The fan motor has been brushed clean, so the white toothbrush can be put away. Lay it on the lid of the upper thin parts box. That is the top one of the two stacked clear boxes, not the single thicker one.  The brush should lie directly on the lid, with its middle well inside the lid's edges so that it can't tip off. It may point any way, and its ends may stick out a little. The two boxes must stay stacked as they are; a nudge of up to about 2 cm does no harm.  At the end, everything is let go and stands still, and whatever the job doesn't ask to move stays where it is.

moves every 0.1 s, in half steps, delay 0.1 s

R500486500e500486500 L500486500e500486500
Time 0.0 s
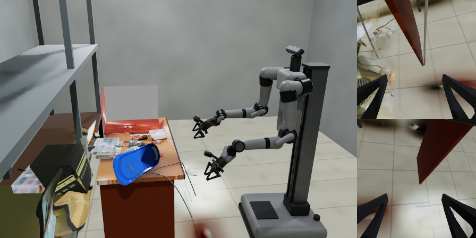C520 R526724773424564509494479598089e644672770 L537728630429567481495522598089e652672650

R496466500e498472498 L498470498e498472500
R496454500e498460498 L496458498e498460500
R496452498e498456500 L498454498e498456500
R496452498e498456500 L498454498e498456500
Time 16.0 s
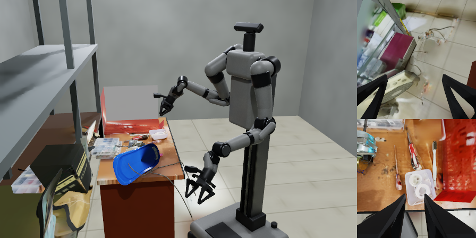C520 R469668720446584494488499599030e571639718 L513692521448567448447522582089e602636595

B519496500
B519496500
B519496500
B519496500
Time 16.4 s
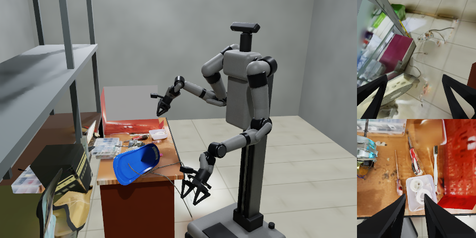C520 R464668719446584494488499599030e566639717 L508692519448567448447522582089e598636594

B519495500
B519495500
B519495500
B519496500
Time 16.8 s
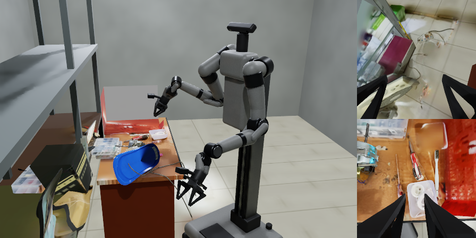C520 R459668717446584494488499599030e561639715 L503692517448567448447522582089e592636592

B519496500
B519496500
B519496500
B519495500
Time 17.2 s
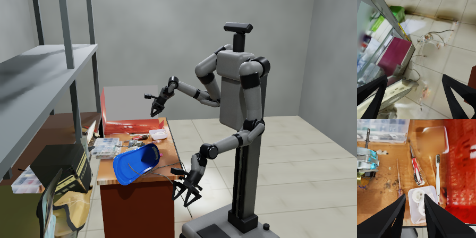C520 R455668716446584494488499599030e557639714 L499692516448567448447522582089e588636591

B519495500
B519495500
B519496500
B519496500
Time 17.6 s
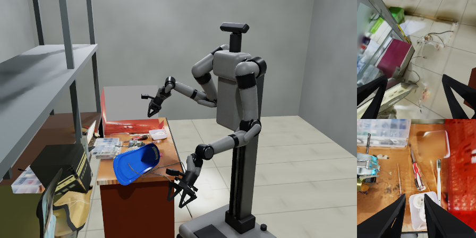C520 R450668714446584494488499599030e552639712 L494692514448567448447522582089e583636589

B519496500
B519496500
B519495500
B519495500
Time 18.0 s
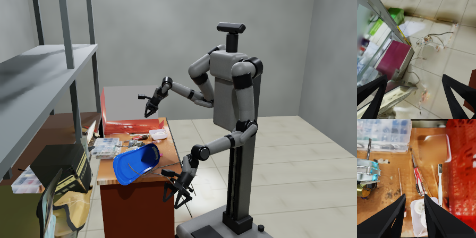C520 R445668712446584494488499599030e547639710 L489692512448567448447522582089e578636587

B519495500
B519496500
B519496500
B519496500
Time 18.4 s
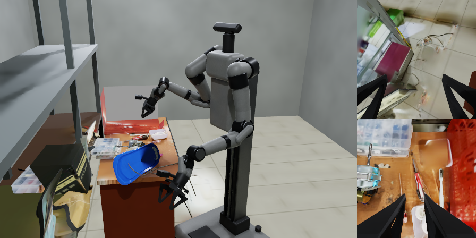C520 R441668711446584494488499599030e543639709 L485692511448567448447522582089e574636586

B519496500
B519495500
B519495500
B518495500
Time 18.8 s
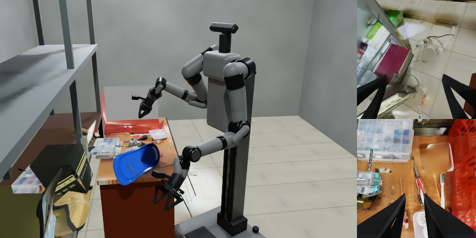C520 R436668709446584494488499599030e538639707 L480692509448567448447522582089e569636584

B518496500
B519496500
B519496500
B519496500
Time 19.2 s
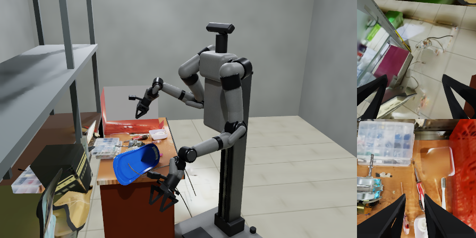C520 R432668708446584494488499599030e534639706 L476692508448567448447522582089e565636583

B519495500
B519495500
B519495500
B514497500
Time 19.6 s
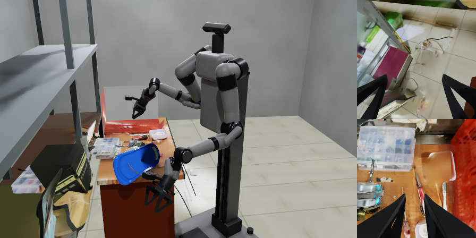C520 R426668706446584494488499599030e529639704 L470692506448567448447522582089e560636581

B509498500
hold
hold
hold
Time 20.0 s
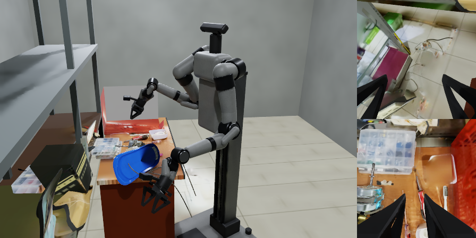C520 R424668705446584494488499599030e527639704 L468692506448567448447522582089e558636581

hold
R505512515499500497500
R511526531500500493500
R519542548500500488500
R522544558503500488500
R516532544504500491500
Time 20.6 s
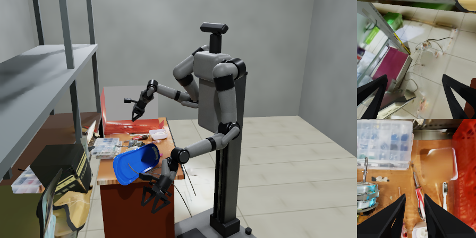C520 R427675712451587493488501599030e528637707 L468692506448567448447522582089e558636581

R516532544504500491500
R515536550502500489500
R517532547502500489500e503478535
R516530544504500491500e501478534
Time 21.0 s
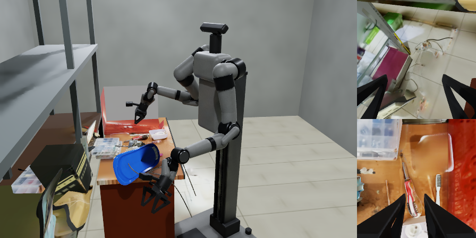C520 R430682719456590493488502599030e529635711 L468692506448567448447522582089e558636580

R511528548505500492500
R513530549505502492500
R510518528503500495500
R507512519501498496500
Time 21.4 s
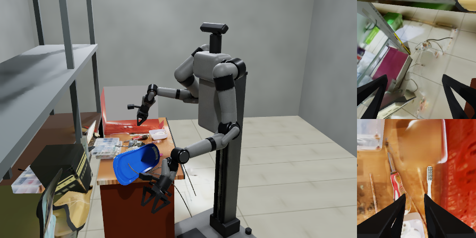C520 R432688727461592495489501599030e529632716 L468692506448567448447522582089e558636580

R506512523502498494500
R508514527503500495500
R507512522
R506510516502500497500
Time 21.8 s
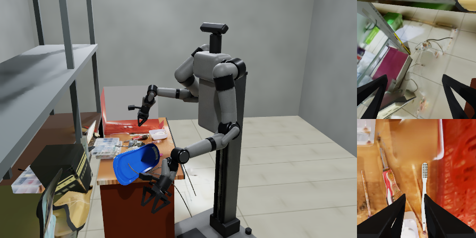C520 R433690730463593495489501599030e528631718 L468692506448567448447522582089e558636580

R506508516
R505508515501498496500
R505508515
R506508516502500497500e498500499
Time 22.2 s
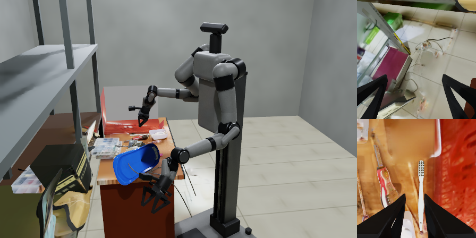C520 R434692733464593495489501599030e528631719 L468692506448567448447522582089e558636580

R504504508e498502496
R502502501
hold
hold
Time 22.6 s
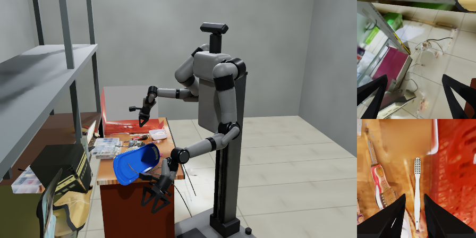C520 R435693735465594497489499599030e528631719 L468692506448567448447522582089e558636580

hold
R502530504
R502558508499500497500
R503558509
R497540512
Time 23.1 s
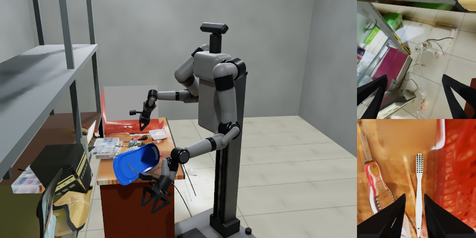C520 R436703735468595495489502599030e527631718 L468692506448567448447522582089e558636580

R491532506
R496526502
R499518504e497510483
R495506504e497508483
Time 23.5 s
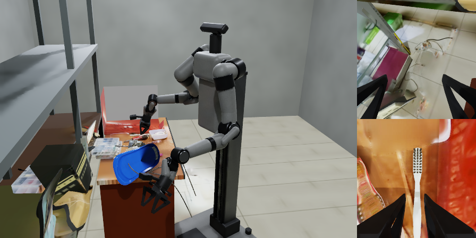C520 R436708736467594496489500599030e526632717 L468692506448567448447522582089e558636580

R495504497
R497500498499500502470
R498498499500500500470
R498498499500500500484
